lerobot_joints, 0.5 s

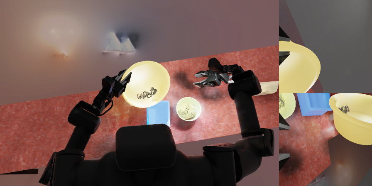R joints -15 -44 9 -83 -3 15 79, 451 -305 155, 14 71 -69, 96 -27 -8, 44. L joints 5 25 -18 -127 18 31 -10, 456 53 260, 76 -61 -22, -63 -78 -2, 18. Camera 8 9 1280, 32 -1 -95, -4 -100 -1
{"right_j1.pos": -15.1, "right_j2.pos": -43.6, "right_j3.pos": 9.4, "right_j4.pos": -83.1, "right_j5.pos": -3.5, "right_j6.pos": 15.2, "right_j7.pos": 79.2, "right_grip.pos": 41, "left_j1.pos": 4.7, "left_j2.pos": 25.5, "left_j3.pos": -18.2, "left_j4.pos": -127.1, "left_j5.pos": 17.9, "left_j6.pos": 30.5, "left_j7.pos": -9.7, "left_grip.pos": 17}

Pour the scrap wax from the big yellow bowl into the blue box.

{"right_j1.pos": -15.0, "right_j2.pos": -43.8, "right_j3.pos": 9.1, "right_j4.pos": -83.1, "right_j5.pos": -3.5, "right_j6.pos": 15.1, "right_j7.pos": 79.2, "right_grip.pos": 42, "left_j1.pos": 1.3, "left_j2.pos": 23.2, "left_j3.pos": -24.8, "left_j4.pos": -123.6, "left_j5.pos": 12.2, "left_j6.pos": 25.9, "left_j7.pos": -8.3, "left_grip.pos": 0}
